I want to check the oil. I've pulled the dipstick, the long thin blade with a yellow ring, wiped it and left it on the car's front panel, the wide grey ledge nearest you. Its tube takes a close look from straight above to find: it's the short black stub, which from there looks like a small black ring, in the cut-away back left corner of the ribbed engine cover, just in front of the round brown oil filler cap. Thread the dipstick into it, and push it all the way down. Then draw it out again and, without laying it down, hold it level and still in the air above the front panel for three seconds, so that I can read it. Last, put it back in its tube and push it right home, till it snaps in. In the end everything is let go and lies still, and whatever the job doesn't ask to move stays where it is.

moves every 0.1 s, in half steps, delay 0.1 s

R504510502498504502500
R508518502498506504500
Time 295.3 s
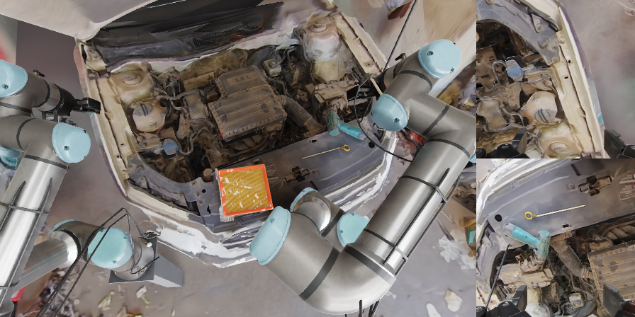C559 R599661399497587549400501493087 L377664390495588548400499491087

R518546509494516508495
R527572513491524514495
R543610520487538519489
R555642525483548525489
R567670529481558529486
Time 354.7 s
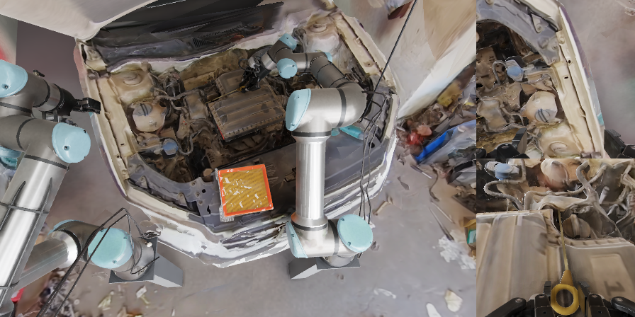C559 R505739490438578494472485595034 L377665390495588548400499491087

R502488502
R502490502
R502490502
R500492502
R500492502
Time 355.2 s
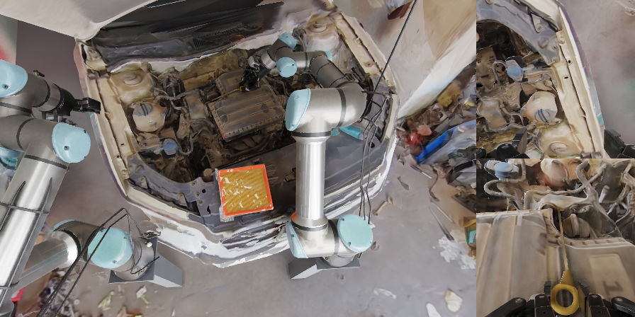C559 R505738491439579494471485595034 L377665390495588548400499491087

R500494500
hold
hold
hold
hold
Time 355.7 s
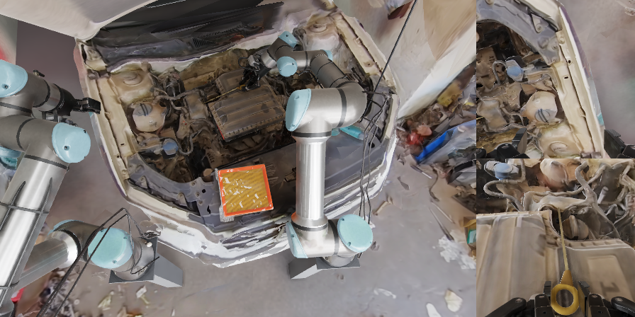C559 R505737491439579495471485595034 L377665390495588548400499491087

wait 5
R502494502
R504488502
R508476502502500498490
R510466504
R510456506506498494490
R508448506510498492490
R504434506517494487490
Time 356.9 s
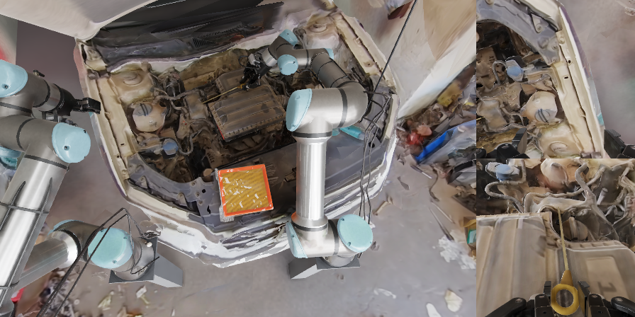C559 R506734491440580495471484594034 L377665390495588548400499491087

R500420506525492483490
R494408508533488480490
R490400510541484476490
R486398509547478474490
R482400507551474474490
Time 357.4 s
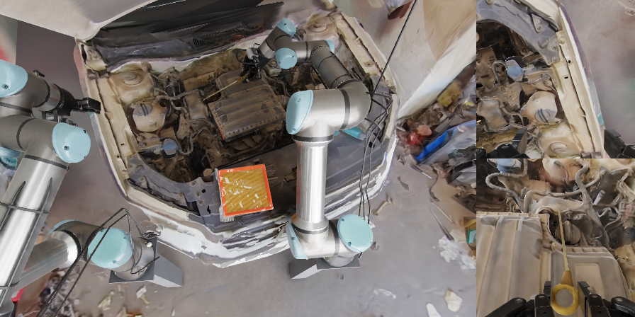C559 R505723492447585503465475590034 L377665390495588548400499491087

R476402503557468473490
R472404499561464471490
R466406492563462471490
R465408488566460469490
R457414488564456469490
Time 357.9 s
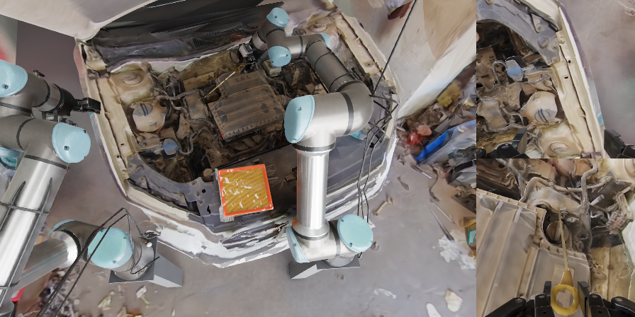C559 R501708492458588523444455570034 L377665390495588548400499491087

R450420490560452469490
R444426489558448469490
R438432489554446467490
R435438485554444467490
R433442481552444466490
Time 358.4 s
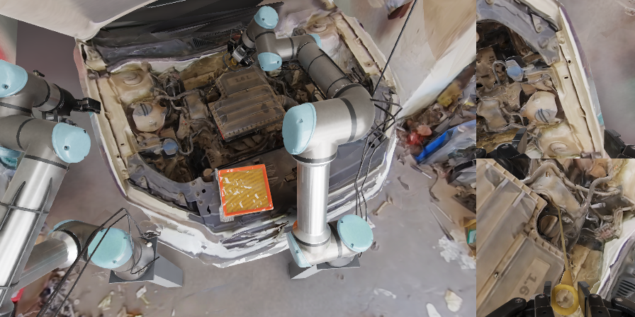C559 R494697491464585538424449541034 L377665390495588548400499491087

R427448478548442464490
R423452480546440462490
R417460478542438460490
R413466478538438458490
R413472476536440460490
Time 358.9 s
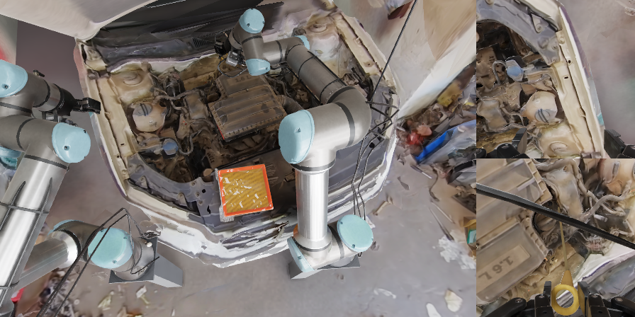C559 R483690488466581548408460503034 L377665390495588548400499491087

R415482474532442460490
R417494476526446461490
R421502478522448463490
R429510481518454467490
R435514483514460469490
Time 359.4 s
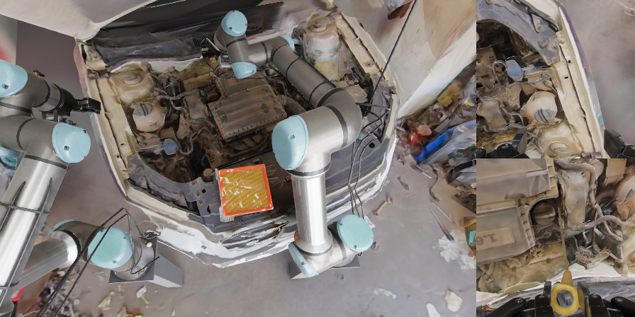C559 R471688484468580551406481470034 L377665390495588548400499491087

R451514486511470477490
R461512488509478480490
R474510493505486488490
R484506495502492492490
R492504500500496496490
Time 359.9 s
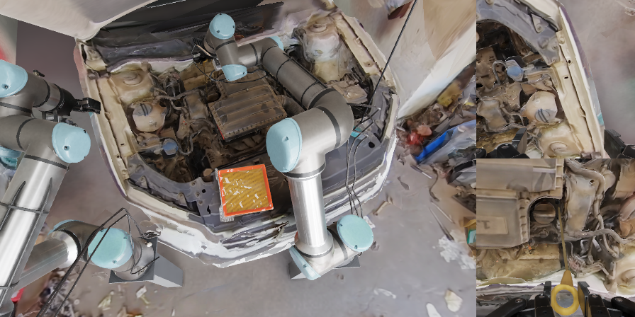C559 R464689482470581551411494455034 L377665390495588548400499491087

R496502500
hold
hold
hold
R500510500502498500490
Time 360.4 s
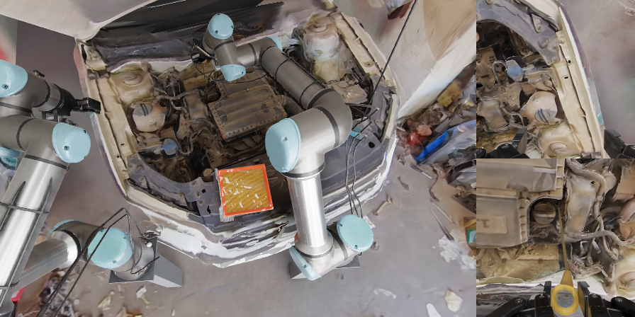C559 R463690482470581550411495454034 L377665390495588548400499491087

R500520498
R500532496504498500490
R500544494506496500490
R500544496
R502542496
R502536498
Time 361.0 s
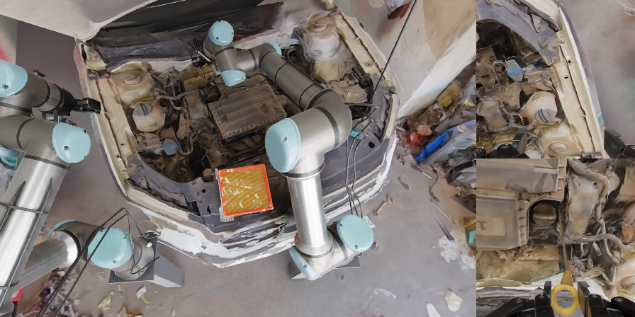C559 R463695481469580551412496453034 L377665390495588548400499491087

R502534498
R500534498
R500534498
R500540500
R500546500
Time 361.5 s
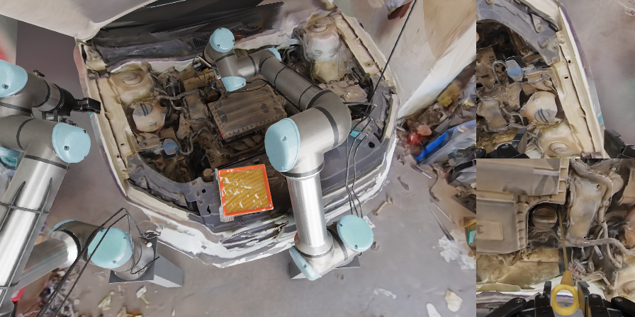C559 R463699481469580552412497452034 L377665390495588548400499491087

R500568500
R502588498
R502606498
R502620498
R502626498
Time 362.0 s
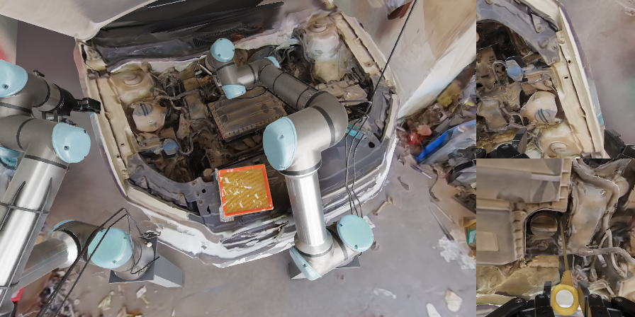C559 R463710481469580552412497452034 L377665390495588548400499491087

R502630498
R502632498
R502634498
R502628498
R502620498
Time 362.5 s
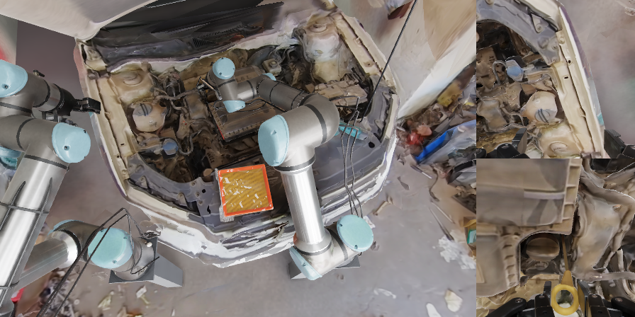C559 R463729481469580552412497452034 L377665390495588548400499491087

R502598498
R500578498
R500552500
R500532500
R502518500
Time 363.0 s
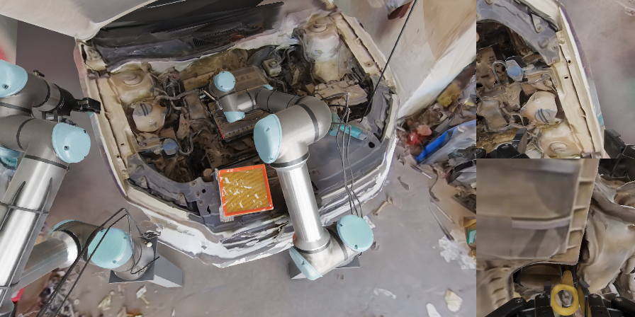C559 R463743481469580552412497452034 L377665390495588548400499491087

R502510498
R502506498
R502504498
hold
hold
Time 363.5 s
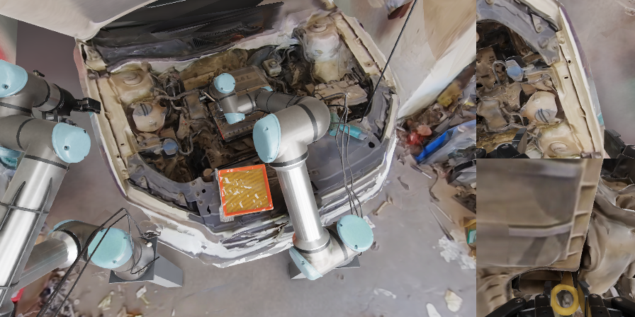C559 R463745481469580552412497452034 L377665390495588548400499491087

hold
hold
hold
R500498500500500500520
R500498500500500500520
R500498500500500500520
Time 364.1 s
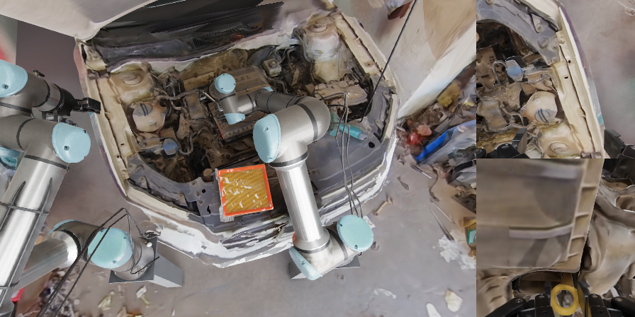C559 R463745481469580552412497452034 L377665390495588548400499491087

R500498500500500500520
R500498500500500500520
hold
hold
hold
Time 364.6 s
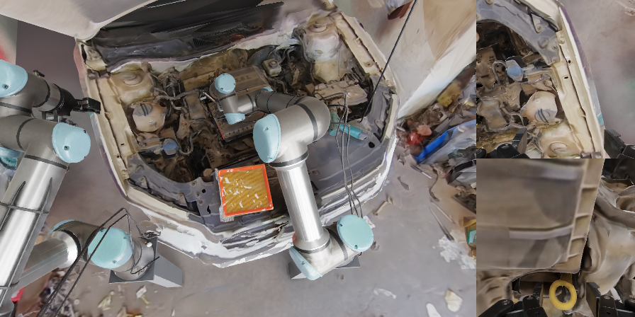C559 R463745481469580552412497452054 L377665390495588548400499491087

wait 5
R498502506496506498500
R495506512492510494500
R493510516489514489500
R491516516485516485500
R493516512487512487500
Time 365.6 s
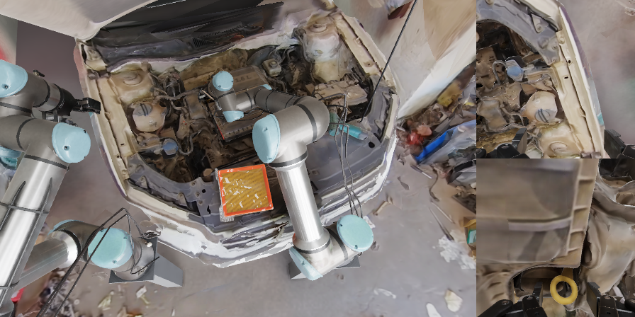C559 R463744482472581551411497455054 L377665390495588548400499491087

R496512508490510492500
R496510504494506494500
R498508502
R498508500
R498508498
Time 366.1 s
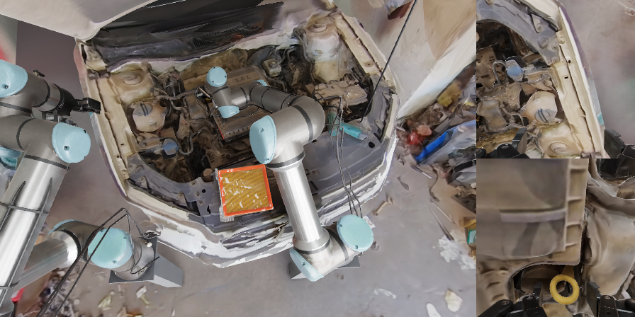C559 R462745484478585549408500460054 L377665390495588548400499491087

R500508498
R500506498
hold
hold
hold
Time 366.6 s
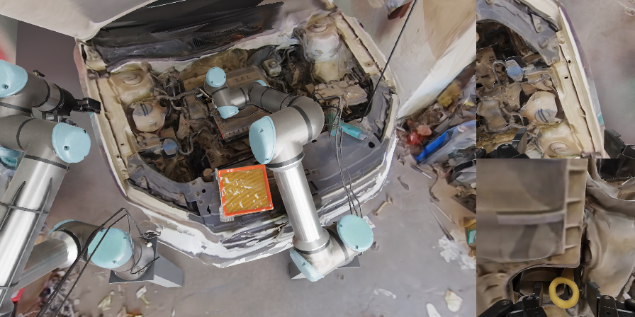C559 R462746483479585548408500460054 L377665390495588548400499491087

hold
R500498502
R500496502
R500494504
R500492504
R500492504500500500460
R502494504500500500460
R502494504500500500460
R502496504
R500496504500500500460
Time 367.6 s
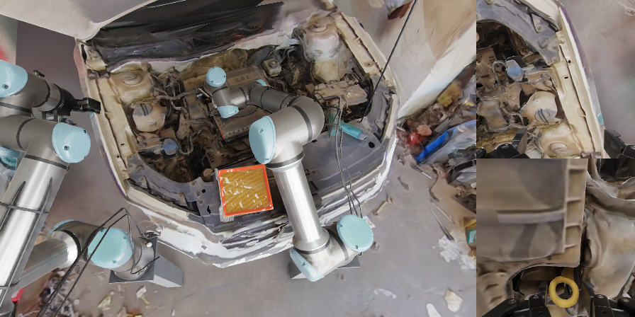C559 R462746484479585548408500460039 L377665390495588548400499491087

R500496502500500500466
R500496502500500500466
R500498502502500500466
hold
hold
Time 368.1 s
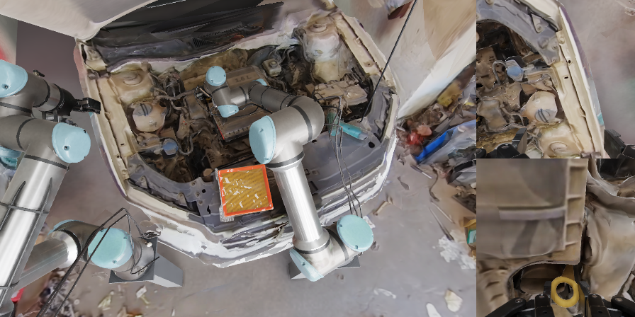C559 R462745484479585548408500460034 L377665390495588548400499491087

hold
hold
hold
hold
hold
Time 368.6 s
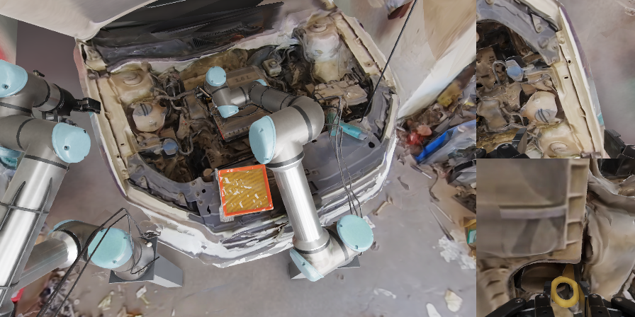C559 R462745484479585549408500460034 L377665390495588548400499491087

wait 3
R500496494
R502492490
R502496490
R502498492
R500502496
R500506498
R500508498
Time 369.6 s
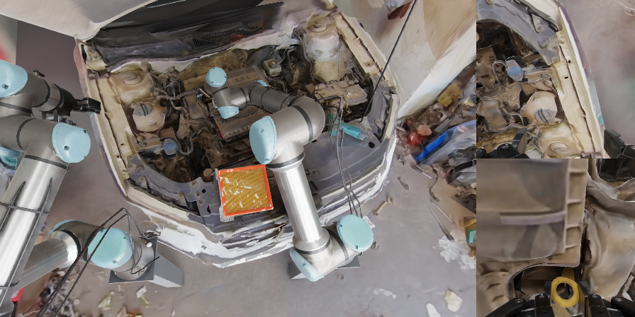C559 R463745483479585549408500460034 L377665390495588548400499491087

R500510498
R500512498
R500514498
R500516498
R500514498
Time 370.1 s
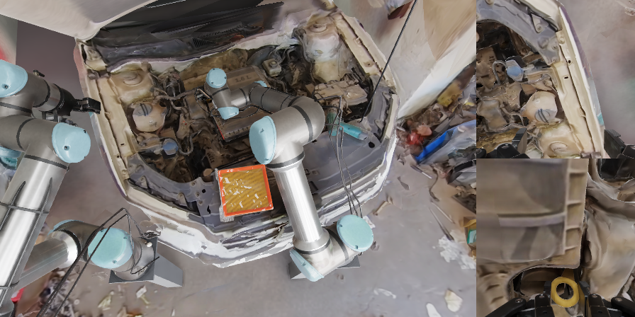C559 R462746483479584549408500460034 L377665390495588548400499491087

R500514500
R500514498
R500514498
R500512500
R500512500
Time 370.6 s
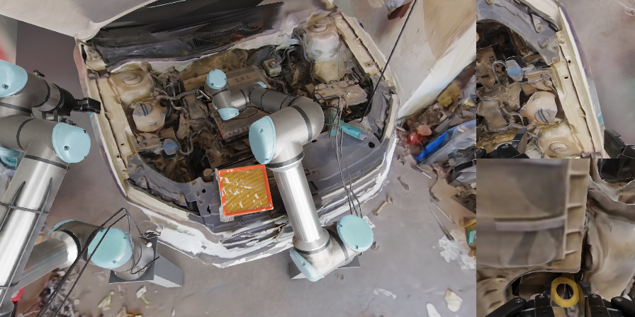C559 R462747483479584549408500460034 L377665390495588548400499491087

R500514500
R500516498
R500516498
R500516498
R500516496
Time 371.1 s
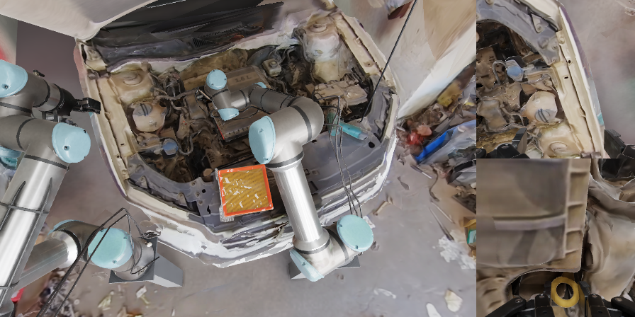C559 R462747483478584550408500460034 L377665390495588548400499491087

R500516496
R500500500500500500490
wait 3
R500494500
R500488500
R500478500
R500466500
R500436502
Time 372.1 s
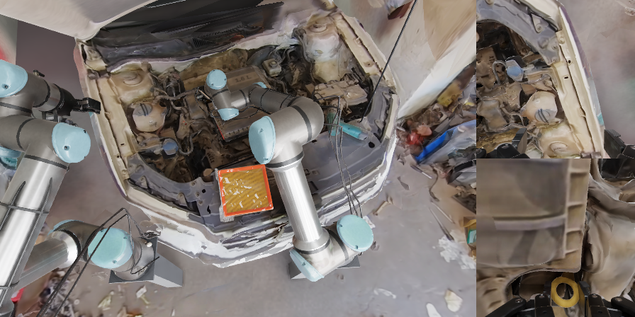C559 R462747483479584549408500460034 L377665390495588548400499491087

R500410502
R500378502
R500354502
R500334502
R500322502
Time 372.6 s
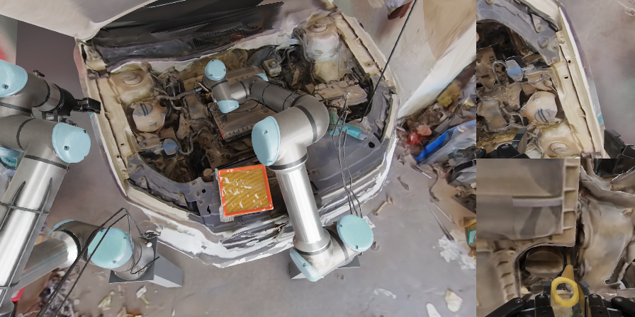C559 R462734483479584549408500460034 L377665390495588548400499491087

R500316500
R500312500
R500312500
R500312500
R514304503498504506490
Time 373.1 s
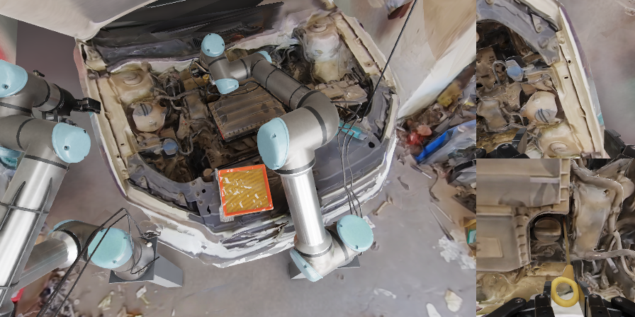C559 R462708484479584549408500460034 L377665390495588548400499491087

R528298505493506512490
R579330490483514521490
R623362476474520531490
R664414454468526536490
R689454439464528540490
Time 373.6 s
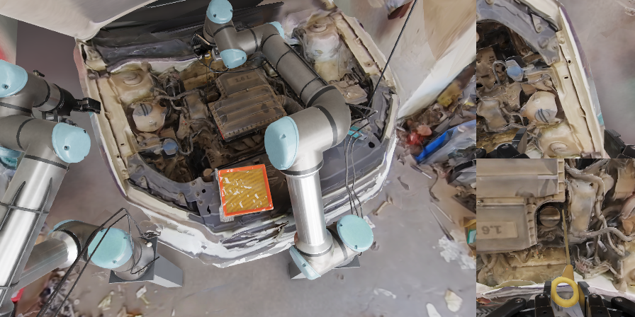C559 R470682483475585545407491464034 L377665390495588548400499491087

R702492426462530542490
R706512418462530544490
R706530414458530544490
R706540414456532544490
R705550412452532542490
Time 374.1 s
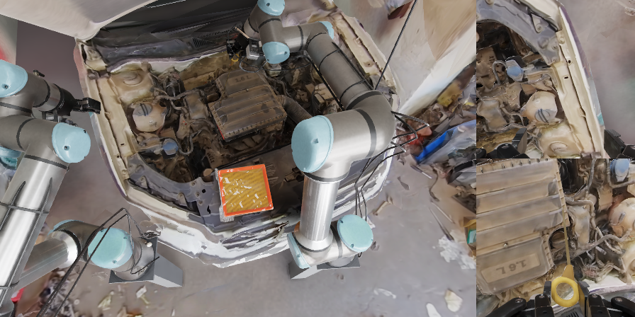C559 R499680473462586533408466483034 L377665390495588548400499491087

R701556412452534542490
R697564407450532542490
R693568403450532540490
R689574399448532540490
R685578395448532538490
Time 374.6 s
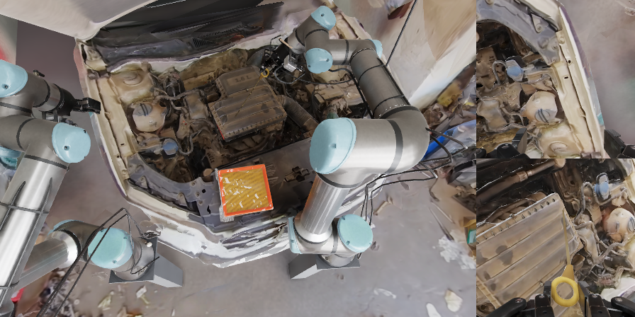C559 R530689459448583518416446509034 L377665390495588548400499491087

R680582391446530535490
R676586386444530533490
R668588380442530533490
R664590374442528533490
R659592368442528531490
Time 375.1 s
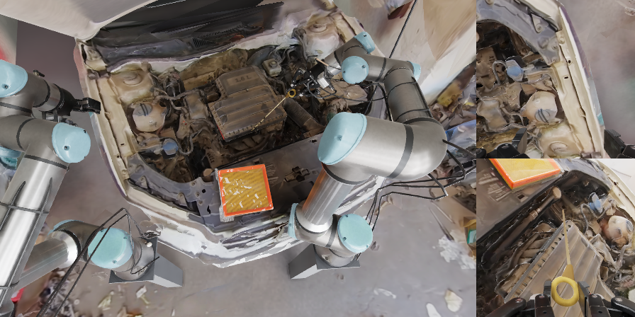C559 R557702443436576504430439538034 L377665390495588548400499491087

R655592363440526531490
R649592357439524529490
R645594353437524527490
R638592349437522525490
R632588346437520525490
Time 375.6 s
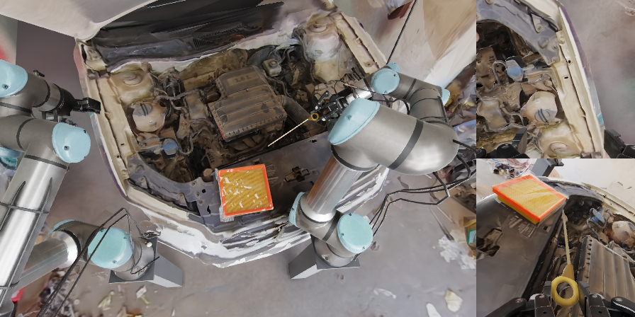C559 R583718420424564490448448567034 L377665390495588548400499491087

R615578359445518521490
R600568371451516520490
R575552400463512516490
R556538423471508513490
R534524450482506507490
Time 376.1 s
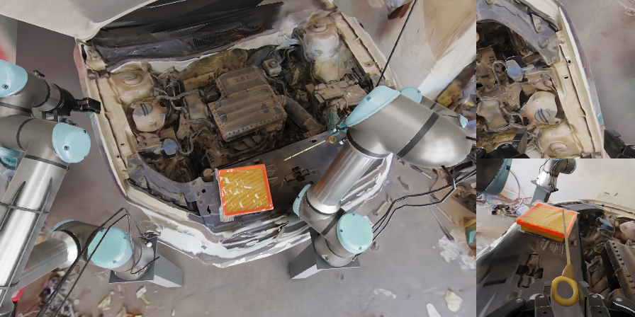C559 R597728403417553482458461582034 L377665390495588548400499491087

R521514471490504504490
R511508485494502502490
R506504492
R502502496
hold
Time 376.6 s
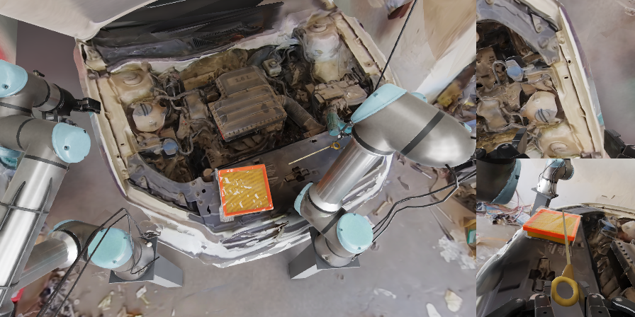C559 R600730398416550481460465585034 L377665390495588548400499491087

hold
hold
hold
hold
hold
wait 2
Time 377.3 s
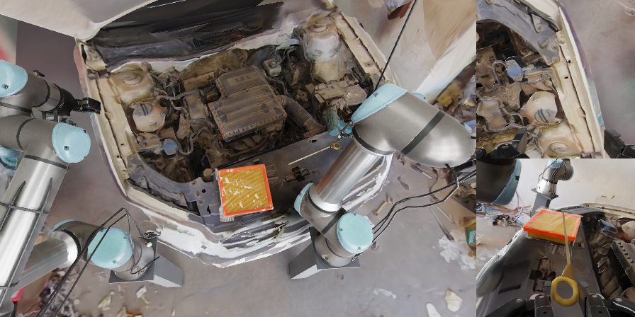C559 R601730398415550480460466585034 L377665390495588548400499491087

hold
hold
hold
hold
hold
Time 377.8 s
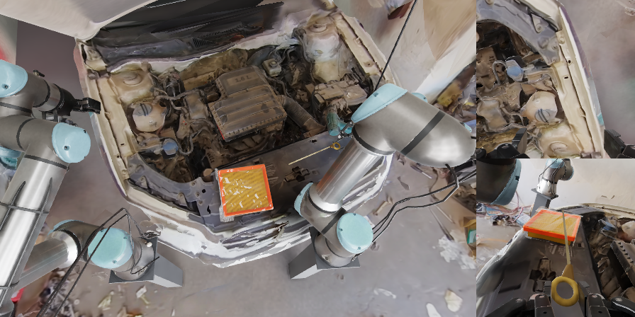C559 R601730398415550480460466585034 L377665390495588548400499491087

hold
hold
hold
hold
hold
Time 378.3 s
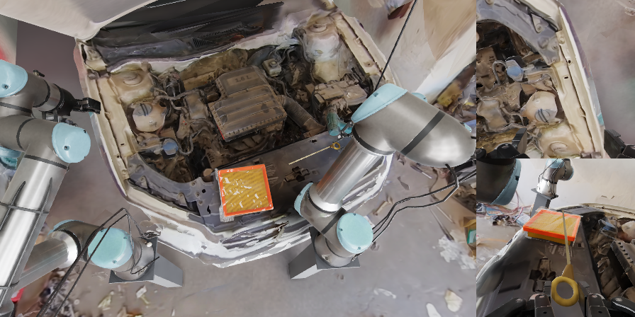C559 R600730398415550480460466585034 L377665390495588548400499491087

hold
hold
hold
hold
hold
